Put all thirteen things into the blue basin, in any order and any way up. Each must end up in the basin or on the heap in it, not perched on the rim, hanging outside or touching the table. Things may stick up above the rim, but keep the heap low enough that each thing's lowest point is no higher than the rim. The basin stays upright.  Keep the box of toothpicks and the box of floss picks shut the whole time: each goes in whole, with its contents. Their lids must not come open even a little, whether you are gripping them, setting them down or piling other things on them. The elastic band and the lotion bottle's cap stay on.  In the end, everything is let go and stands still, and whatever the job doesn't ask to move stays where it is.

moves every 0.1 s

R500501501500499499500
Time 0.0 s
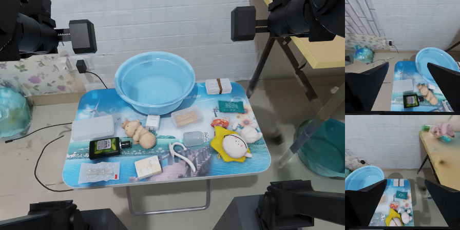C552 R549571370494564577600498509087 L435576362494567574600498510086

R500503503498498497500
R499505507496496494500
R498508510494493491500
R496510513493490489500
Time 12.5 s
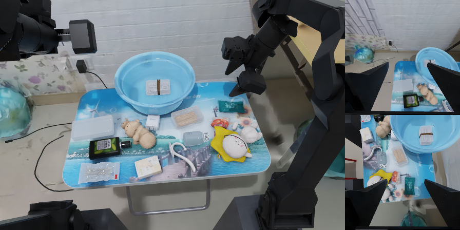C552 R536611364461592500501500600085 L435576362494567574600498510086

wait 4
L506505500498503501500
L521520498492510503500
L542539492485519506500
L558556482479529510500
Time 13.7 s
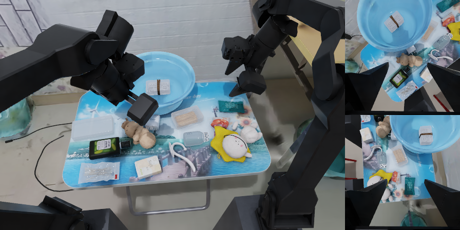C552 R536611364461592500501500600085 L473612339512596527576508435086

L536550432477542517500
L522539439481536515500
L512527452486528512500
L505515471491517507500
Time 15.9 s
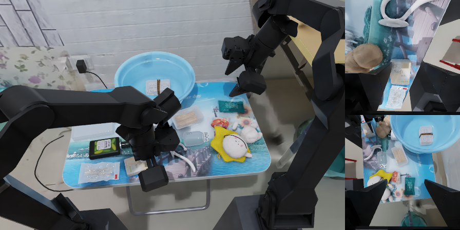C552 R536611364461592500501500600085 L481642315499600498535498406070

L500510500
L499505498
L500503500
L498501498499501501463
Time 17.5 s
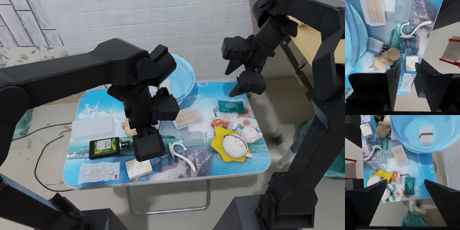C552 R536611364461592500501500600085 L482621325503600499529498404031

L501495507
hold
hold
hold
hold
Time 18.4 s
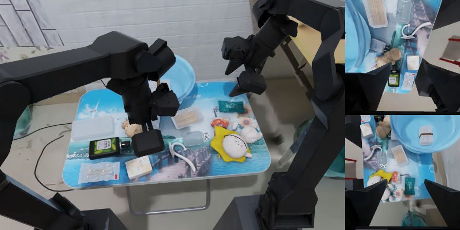C552 R536611364461592500501500600085 L482619326503600498528498404072

hold
hold
L499504497
L494514490500497501500
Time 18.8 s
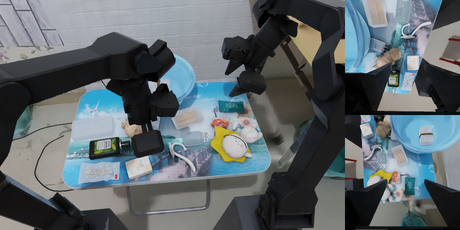C552 R536611364461592500501500600085 L481621325503600498528497404071

L489525482499493502500
L485531478499491503500
L486530478499493503500
L489521484499495502500
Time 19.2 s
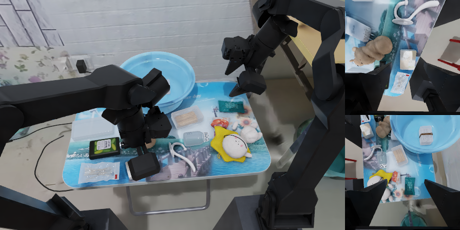C552 R536611364461592500501500600085 L476632316500600497538497408071

L495508493
hold
hold
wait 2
L500507501
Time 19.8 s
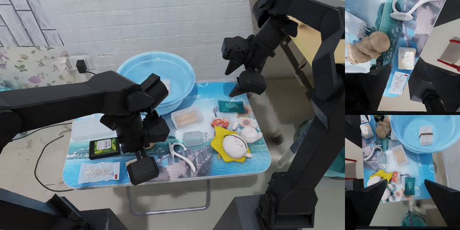C552 R536611364461592500501500600085 L476633316499600497540497408071

L500523501500501500500
L499535500
L498531500500502500500
L499515500
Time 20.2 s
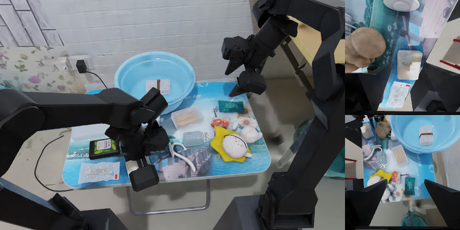C552 R536611364461592500501500600085 L475644316500600497538497407071

L500504501
hold
hold
hold
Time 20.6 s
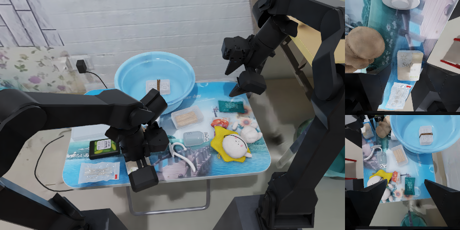C552 R536611364461592500501500600085 L475644316500600497537497407071

L500499500500499500462
L500499499500499500462
L500499500500500500476
L500499500500500500494
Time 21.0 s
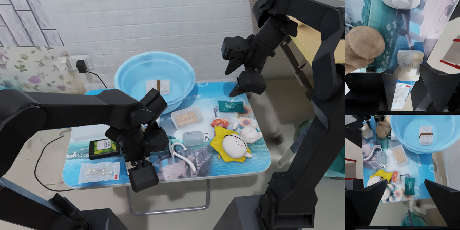C552 R536611364461592500501500600085 L475644316500600497538497408038

L500499500500500500495
L500499500500500500495
L500478500500500500505
L500457500
L502453507501503499500
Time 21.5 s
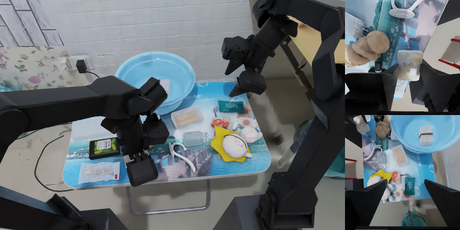C552 R536611364461592500501500600085 L475634316500600497538497407038

L502462514502506498500
L505469525502506497500
L505473531501505497500
L504485520501503498500
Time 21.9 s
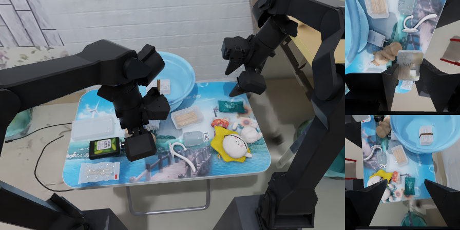C552 R536611364461592500501500600085 L477622326503600499531498405038

L501495507
L500501498
hold
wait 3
L501499502
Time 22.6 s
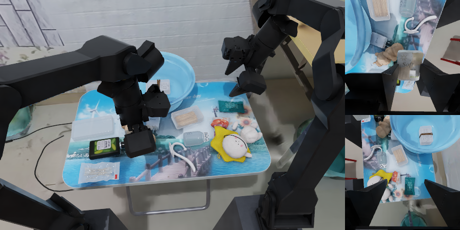C552 R536611364461592500501500600085 L477621326503600499530498405038

L503496509
L506492518500501500500
L509489526500502499500
L511487532500503499500
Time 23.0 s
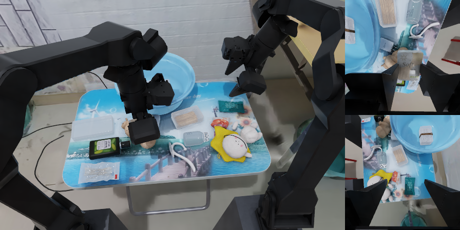C552 R536611364461592500501500600085 L480618334504600499529498404038

L511486538501503498500
L511487543501503498500
L510489544501503498500
L509491544501503499500
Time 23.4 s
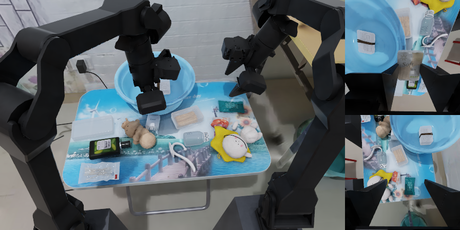C552 R536611364461592500501500600085 L484614351506600500525499403038

L507494544501503499500
L505496541501504498500
L503499537501503498500
L501501532501503499500
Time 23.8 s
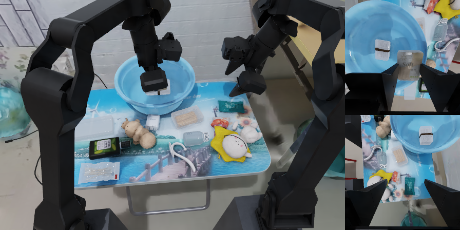C552 R536611364461592500501500600085 L485613367509600501520499402038

L500502525
L499502518501501499500
L499502511
L500501504
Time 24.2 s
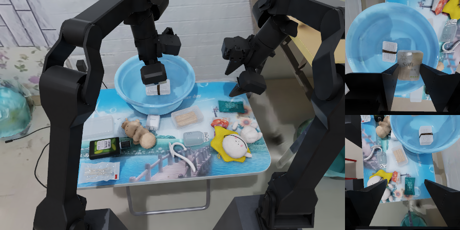C552 R536611364461592500501500600085 L485614373509600502519500402038

hold
hold
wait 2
L500517502496501501500
L501555503488500504500
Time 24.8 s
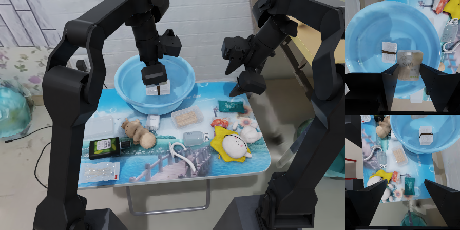C552 R536611364461592500501500600085 L485619374509600498519496402038

L501584501483500507500
L499574497485500507500
L499535497493500504500
L500506500
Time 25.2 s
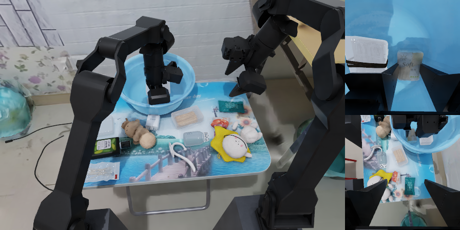C552 R536611364461592500501500600085 L485642373502598482519482404038

L500498501
hold
hold
hold
L500498500500500500520
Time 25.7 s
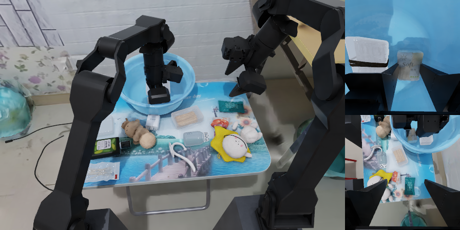C552 R536611364461592500501500600085 L485642373502598482519482404042

L500498500500500500520
L500499501500500500511
hold
L501480500504501498500
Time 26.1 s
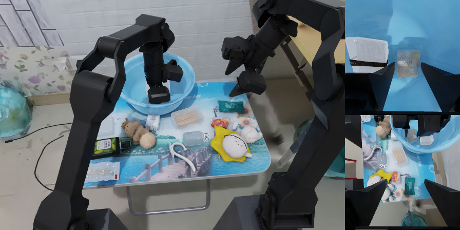C552 R536611364461592500501500600085 L485640373502598483519483403057

L500462500508500497500
L500450500510500496500
L500450500509500496500
L491454496508500497500
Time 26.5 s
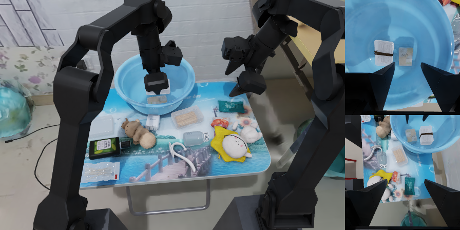C552 R536611364461592500501500600085 L485622373507600495519494402057

L482456491508499499500
L470463486507498501527
L464469482505498502527
L476483488502499501515
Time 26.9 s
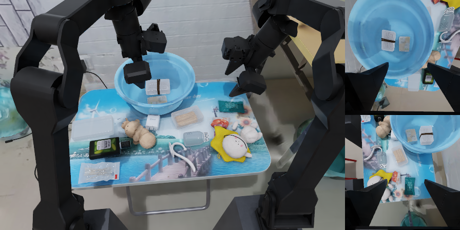C552 R536611364461592500501500600085 L474607368506600504521502402086

L492494496
hold
hold
hold
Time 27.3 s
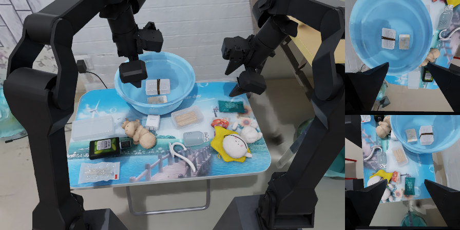C552 R536611364461592500501500600085 L473607368506600504520502402085

hold
L496502500
L488506500500500501500
L474513498499500502500
L462518496499500503500
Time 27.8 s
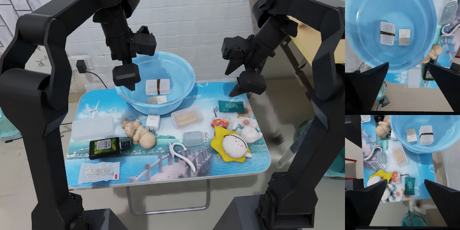C552 R536611364461592500501500600085 L466610367505600503521502402085

L453524492499499503500
L449528486499499503500
L448530480498499502500
L450530474497499502500
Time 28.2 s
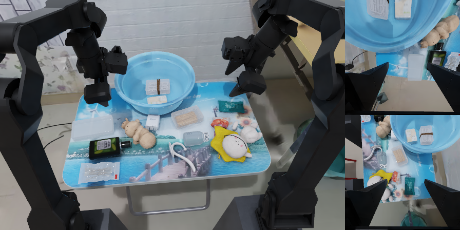C552 R536611364461592500501500600085 L446621360502600500522500402085

L454530471497499502500
L461528469498499502500
L469524471498500502500
L478518476
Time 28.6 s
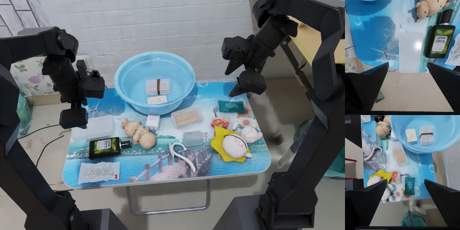C552 R536611364461592500501500600085 L432631348500600497523497403085

L487511485
L495504494
hold
hold
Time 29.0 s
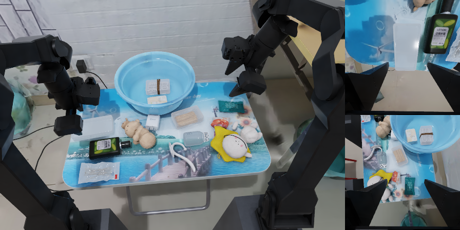C552 R536611364461592500501500600085 L430633346500600497523497403085

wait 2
L499512501
L499533501
L499539500
L499522499
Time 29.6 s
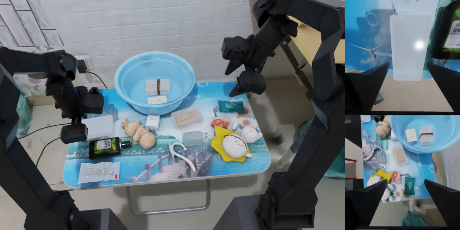C552 R536611364461592500501500600085 L430643346500600498523498403085

L500505501
hold
hold
hold
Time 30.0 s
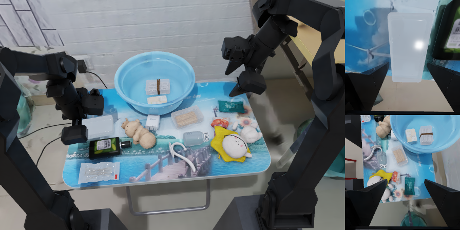C552 R536611364461592500501500600085 L430644346500600497523498403085

L500499500500500500469
L500499500500500500469
L500499500500500500484
L500499500500500500495
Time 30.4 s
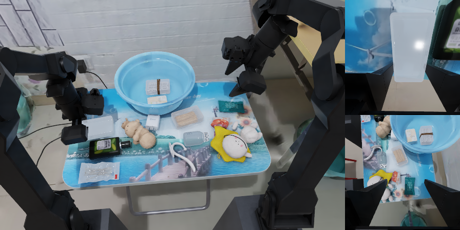C552 R536611364461592500501500600085 L430644346500600497523498403061

L500499500500500500495
L500500500500500500495
L500483500501500500504
L500468499
L500459500
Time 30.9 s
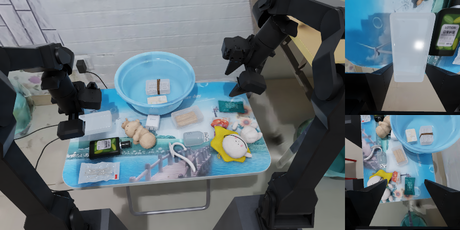C552 R536611364461592500501500600085 L430635346500600498523498403061

L500460499
L506463505503503500500
L512464511507506500500
L519469518508507500500
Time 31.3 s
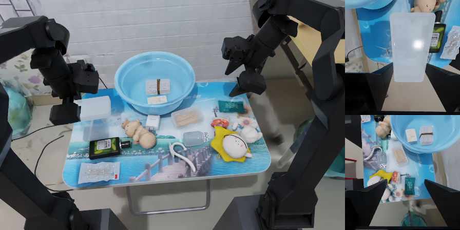C552 R536611364461592500501500600085 L433621349500600504518504402061

L523473522508506499500
L515485514505503499500
L505495504
hold
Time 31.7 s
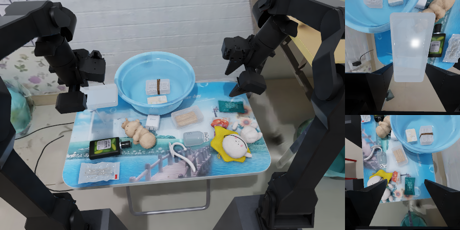C552 R536611364461592500501500600085 L437615354501600510514509401061

hold
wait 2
L502500504
L508497515502501501500
L516493529504503501500
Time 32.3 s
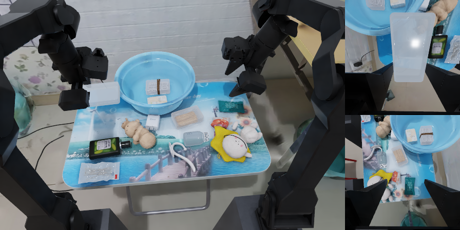C552 R536611364461592500501500600085 L439615356501599510514510401061

L525490542505504501500
L535490549506505500500
L544491551507505500500
L550493550508505500500
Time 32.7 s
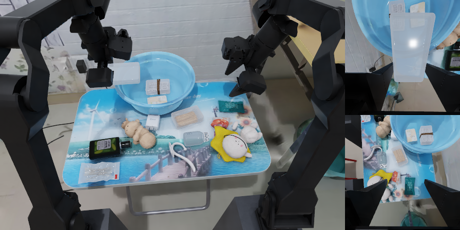C552 R536611364461592500501500600085 L454612377501598520506520402061

L553495546508506499500
L553497538507505499500
L548499529506504498500
L538500521505503498500
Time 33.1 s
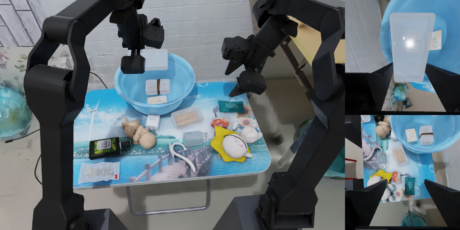C552 R536611364461592500501500600085 L474612392503596528500528404061

L523500512503502499500
L509500505
L502500502
hold
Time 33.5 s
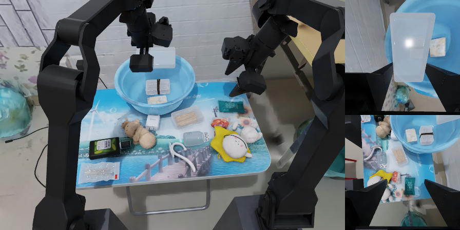C552 R536611364461592500501500600085 L478612394505595530499530405061

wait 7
L501524502495500501500
L501570502486500504500
L499584499483500505500
L500550497490500503500
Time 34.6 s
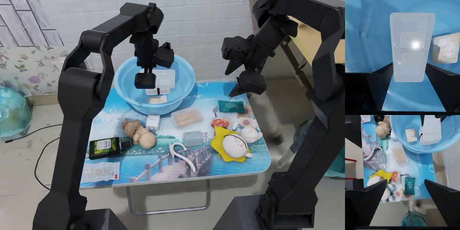C552 R536611364461592500501500600085 L477635393500599514498514401061

L500511499
hold
hold
hold
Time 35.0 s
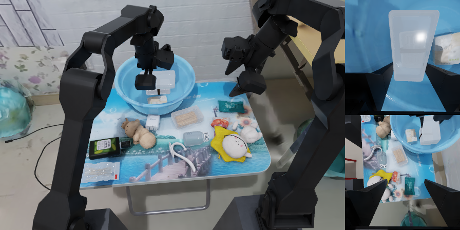C552 R536611364461592500501500600085 L477636393500599514498514401061

L500499499500500500515
L500500500499500500515
L500500499499501500510
hold
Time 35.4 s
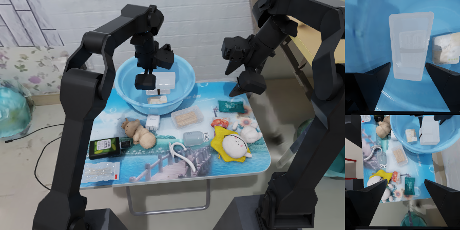C552 R536611364461592500501500600085 L477635393500599513498513401077

L500487499503500500500
L500471500506500499500
L499462500507500498500
L500462500506500498500
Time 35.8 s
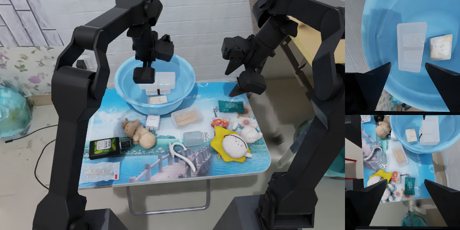C552 R536611364461592500501500600085 L478625393501598521498521402076

L498470494503497498500
L495473489501495497500
L492479481497494498500
L490482477494495499500
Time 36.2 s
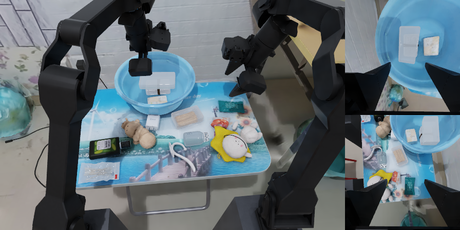C552 R536611364461592500501500600085 L475614389502598521505521402076

L494489485496497500500
L498496495
hold
hold
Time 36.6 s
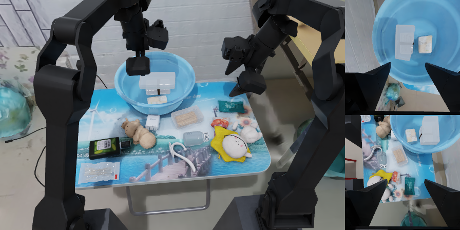C552 R536611364461592500501500600085 L475612386502598518507518402076

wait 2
L499500498
L496500495499500500500
L492501488498500501500
L489502482497499501500
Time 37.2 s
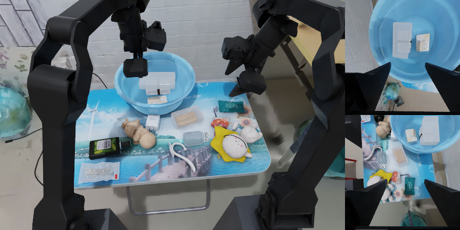C552 R536611364461592500501500600085 L473612383502599517508516402076

L486503476496498501500
L483504471496497500500
L481506465496497500500
L481509459495497500500
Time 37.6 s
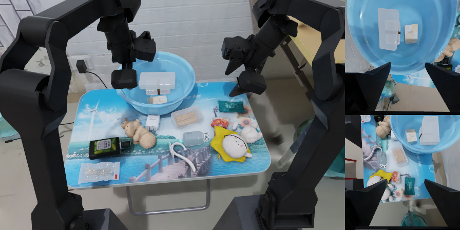C552 R536611364461592500501500600085 L465614370500599511511511401076

L480512456495497501500
L481514454495497501500
L481515453495497500500
L483517453495497500500
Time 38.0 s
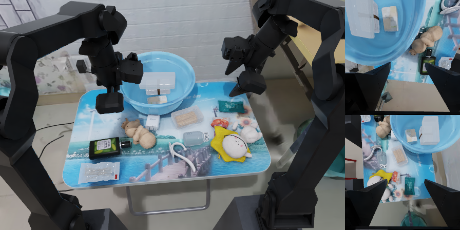C552 R536611364461592500501500600085 L458619351499600504515504401076

L484518454495497500500
L486518456495498500500
L488516461496498500500
L491514468497498500500
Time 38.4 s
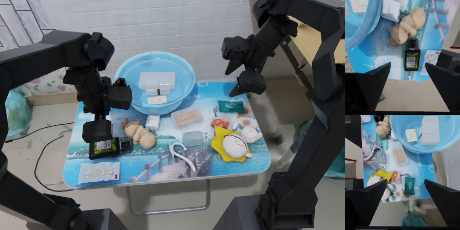C552 R536611364461592500501500600085 L453625335499600498519499402076

L494511477
L497507486
L499503495
hold
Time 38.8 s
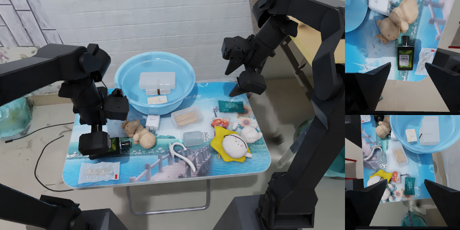C552 R536611364461592500501500600085 L452627330499600498520498402076

hold
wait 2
L500506500
L499512501
L500515500499499500500
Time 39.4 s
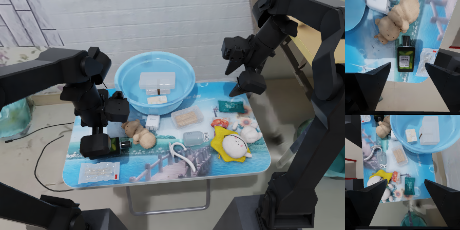C552 R536611364461592500501500600085 L452629330499600498520498402076

L500515501
L500515501
L500516500
L499516501
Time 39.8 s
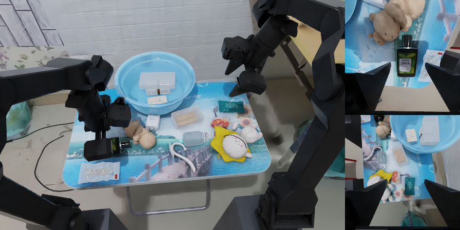C552 R536611364461592500501500600085 L452635330499600498520498402076

L499515501
L500509501
L500510500
L501513500
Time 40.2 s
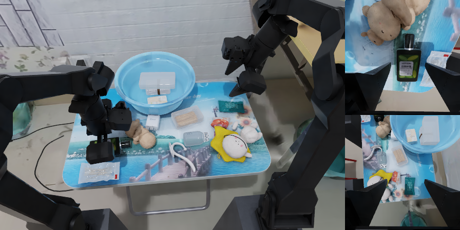C552 R536611364461592500501500600085 L451640330499600498521498402076

L500516500
L500512500
L500506500
L500502500
